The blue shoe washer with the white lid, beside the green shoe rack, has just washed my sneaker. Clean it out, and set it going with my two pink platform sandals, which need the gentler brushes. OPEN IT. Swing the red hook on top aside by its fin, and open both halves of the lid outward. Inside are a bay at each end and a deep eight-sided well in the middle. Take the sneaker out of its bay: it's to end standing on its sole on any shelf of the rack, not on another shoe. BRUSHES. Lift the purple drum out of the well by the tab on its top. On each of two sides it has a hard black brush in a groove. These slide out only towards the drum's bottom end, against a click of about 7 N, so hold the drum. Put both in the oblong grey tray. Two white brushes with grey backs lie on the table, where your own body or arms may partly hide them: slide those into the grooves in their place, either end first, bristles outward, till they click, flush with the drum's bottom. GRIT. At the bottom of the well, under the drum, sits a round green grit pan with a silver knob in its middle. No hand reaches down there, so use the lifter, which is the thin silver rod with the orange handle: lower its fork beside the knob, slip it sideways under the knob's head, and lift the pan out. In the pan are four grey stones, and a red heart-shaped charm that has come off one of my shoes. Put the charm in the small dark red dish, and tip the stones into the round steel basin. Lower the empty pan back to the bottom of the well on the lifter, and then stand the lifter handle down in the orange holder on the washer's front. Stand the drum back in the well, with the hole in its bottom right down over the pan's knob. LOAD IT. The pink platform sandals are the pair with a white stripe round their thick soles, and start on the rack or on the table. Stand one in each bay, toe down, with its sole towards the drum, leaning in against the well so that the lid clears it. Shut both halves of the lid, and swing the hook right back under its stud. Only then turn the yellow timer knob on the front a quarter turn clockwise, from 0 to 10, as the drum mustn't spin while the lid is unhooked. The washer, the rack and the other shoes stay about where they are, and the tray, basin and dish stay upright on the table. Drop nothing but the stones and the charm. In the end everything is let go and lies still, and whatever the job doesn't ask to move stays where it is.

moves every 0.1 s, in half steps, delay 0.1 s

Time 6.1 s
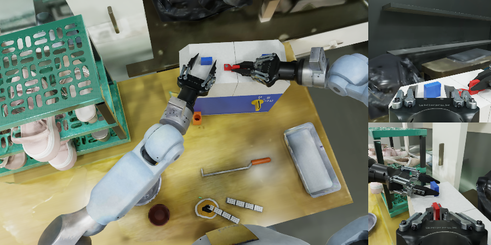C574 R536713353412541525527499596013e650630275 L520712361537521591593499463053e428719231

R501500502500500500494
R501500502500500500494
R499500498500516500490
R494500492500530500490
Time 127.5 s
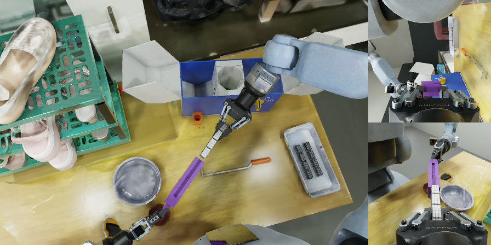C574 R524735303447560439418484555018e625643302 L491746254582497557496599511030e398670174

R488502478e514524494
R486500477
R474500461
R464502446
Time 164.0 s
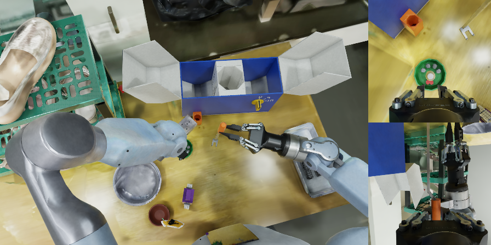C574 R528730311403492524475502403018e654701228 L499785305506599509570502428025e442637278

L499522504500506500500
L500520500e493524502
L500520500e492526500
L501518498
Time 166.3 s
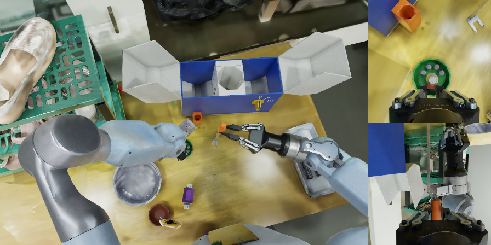C574 R528730311403492524475502403018e654701228 L498793305506599508568502427017e441643279

L491414487
L481408472501502498490
L472434452501504498490
L470462441501506496490e473444465
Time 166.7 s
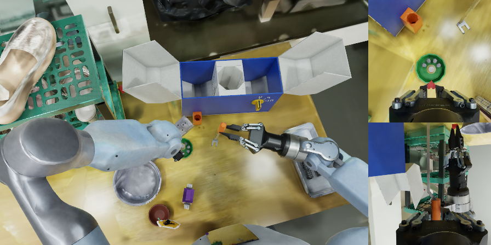C574 R528730311403492524475502403018e654701228 L495776302507599510567503426017e435632273

L464478431499506498490e480452469
L467484430501506498490
L474490427502506494490
L477492422500506494490
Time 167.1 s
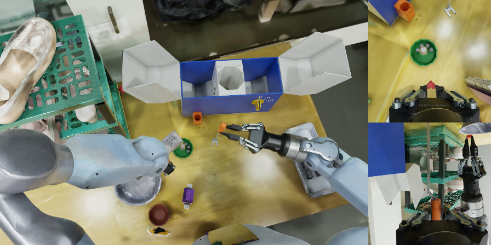C574 R528730311403492524475502403018e654701228 L488773289510599512564502423017e429625266

L482498422501504496490e476488474
L486504421501504496490e479496479
L487508417499506496490
L489512424
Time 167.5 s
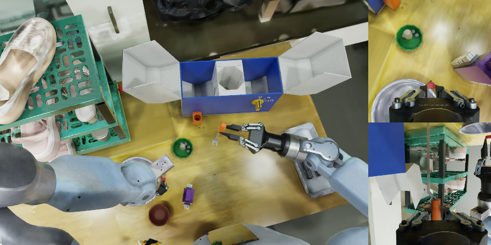C574 R528730311403492524475502403018e654701228 L485773275514598513561502421017e423625261

L492518421501504498490
L495520419e471534485
L493526419498504499490e470542487
L496530424
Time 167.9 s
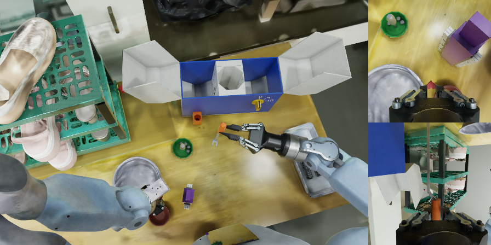C574 R528730311403492524475502403018e654701228 L483777261515598515558504419017e418630258

L496530430496502499490
L498520451
L497524474
L500532487
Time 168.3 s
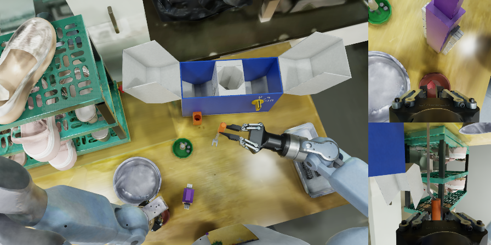C574 R528730311403492524475502403018e654701228 L483782252516598514558502418017e416637259

L498534491
L500528494
L501522496e494526498
L501516496e493522496
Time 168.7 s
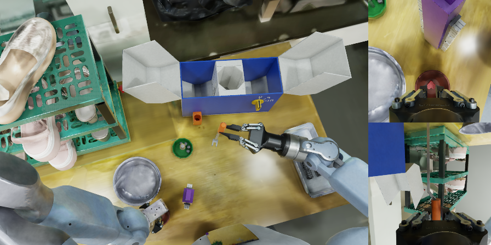C574 R528730311403492524475502403018e654701228 L482788251515598513557502418017e416643260

L499514498
L501512498
L501512498
L501512498
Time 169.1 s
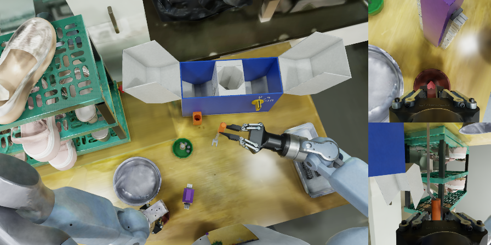C574 R528730311403492524475502403018e654701228 L482791250515598513558502418017e415646260

L500510500
L500506500
hold
hold
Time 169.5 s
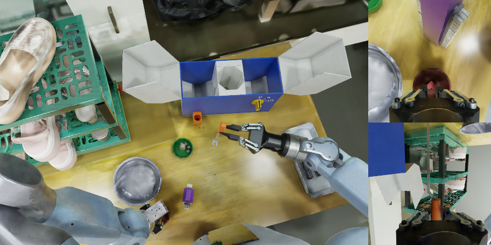C574 R528730311403492524475502403018e654701228 L482792250515598513558502418017e416648261

hold
L502500501502502501521
L502500501502500501521
L501500496501500498517
L501498496499500498505
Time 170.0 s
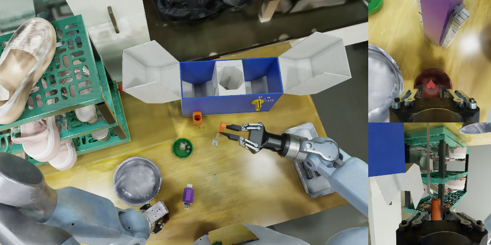C574 R528730311403492524475502403018e654701228 L482792251516598515557503418035e416648261

L500500494
hold
hold
L496452499
L494406500
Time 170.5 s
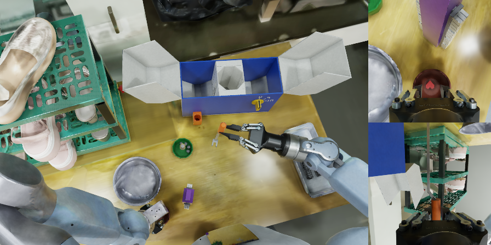C574 R528730311403492524475502403018e654701228 L482789250516598514557502418036e413643256

L480400513506498485500
L461418520514496473500e432400350
L435434522515492471500e438414329
L436434525516490467500
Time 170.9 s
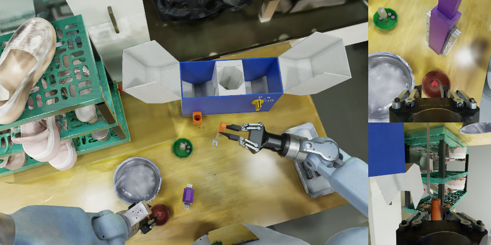C574 R528730311403492524475502403018e654701228 L477771253533592521558498418036e406625237

L433444528519490472500
L439452524520488475500
L459464519522488475500
L472476517524488476500
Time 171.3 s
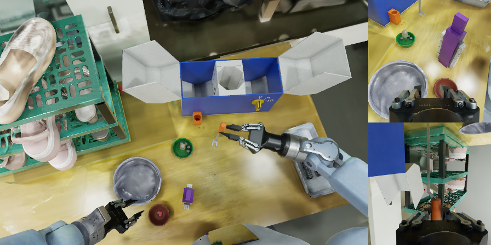C574 R528730311403492524475502403018e654701228 L468760259550579537562497422036e401618215

L490490512526486476500
L499500512527486479500
L522516523524492482500e465602408
L537530536521496485500e471632385
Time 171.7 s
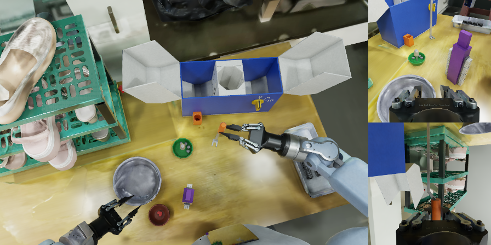C574 R528730311403492524475502403018e654701228 L469759262558562554567501426036e397632199

L541526545520496487500
L535528550515500490500
L536530554513504491500
L531526565515504492500
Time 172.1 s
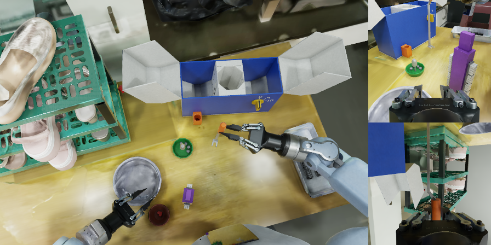C574 R528730311403492524475502403018e654701228 L478766269564551558566504425036e397661176

L517512549511502493500
L514512550506504493500
L523522555504510495500
L528526567504510493500
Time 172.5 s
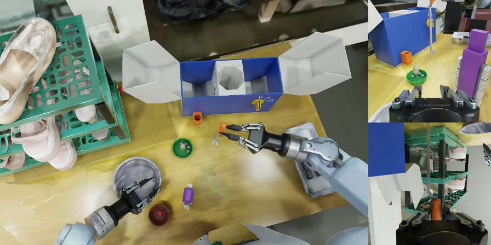C574 R528730311403492524475502403018e654701228 L483770279569545557562504422036e406685167

L515516548504506495500
L515516546502506494500
L524522553500512492500
L525522564502512492500
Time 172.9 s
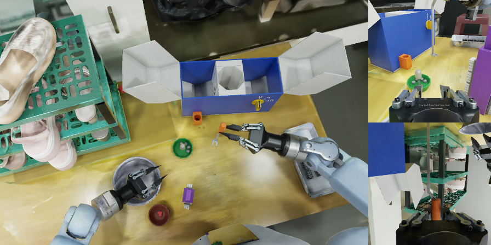C574 R528730311403492524475502403018e654701228 L488774289575540553557502418036e412701173

L511518547501508496500
L511514539501506496500e525544535
L513514533499506496500e525542535
L513510535499506496500
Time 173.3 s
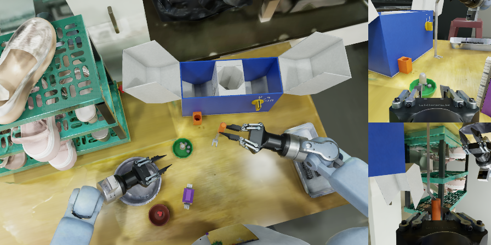C574 R528730311403492524475502403018e654701228 L492777298579537549552500415036e416712181

L506510529
L508508521501504498500
L511508514
L507506512501504498500
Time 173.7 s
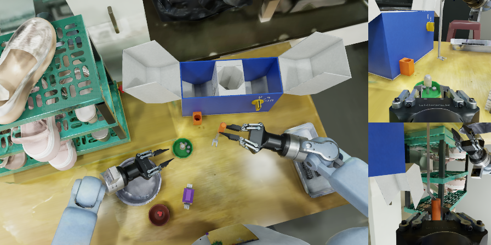C574 R528730311403492524475502403018e654701228 L493779302581536547550500414036e419716186

L507504511
L505504512
L508504509501504498500
L508504509
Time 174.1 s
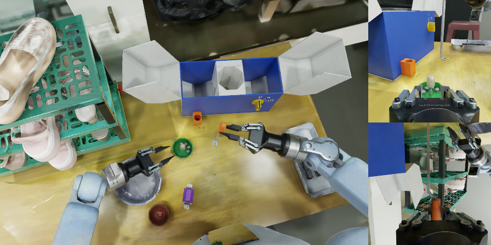C574 R528730311403492524475502403018e654701228 L494780304582535545548499412036e420718189

L504502507
hold
hold
hold
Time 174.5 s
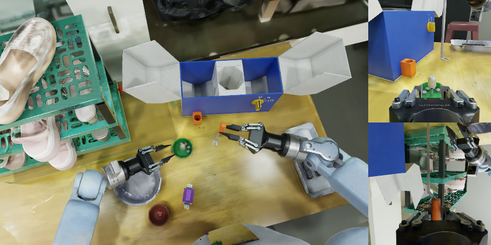C574 R528730311403492524475502403018e654701228 L494780305583535545548499412036e422719191

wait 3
L517508507500500500506
L527514514500500500506
L529514515501500498505
L519512514
L516510511
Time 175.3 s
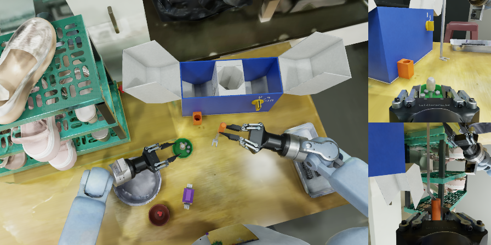C574 R528730311403492524475502403018e654701228 L499783307583534544547499412042e424722193

L514508508
L510506507
L508506507
L507504506
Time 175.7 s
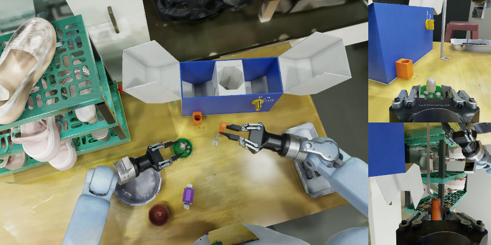C574 R528730311403492524475502403018e654701228 L502784309583534544547499412042e426723195

L508506507
L508506507
L505504506
hold
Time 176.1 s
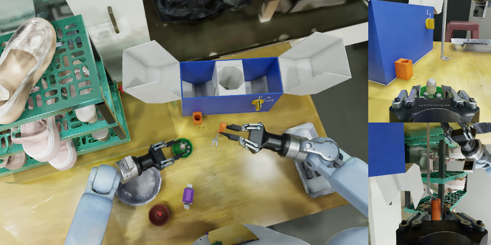C574 R528730311403492524475502403018e654701228 L504785309583534544547499412042e427724196

hold
hold
hold
L500500500500500500460
L500500500500500500460
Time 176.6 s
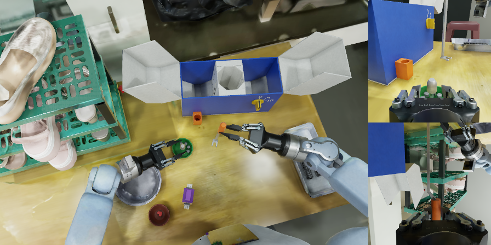C574 R528730311403492524475502403018e654701228 L504785310583534544548499412031e427724196

L500500500500500500470
L500500500500500500482
L500500500500500500482
L500500500500500500482
L483460487
L466420473
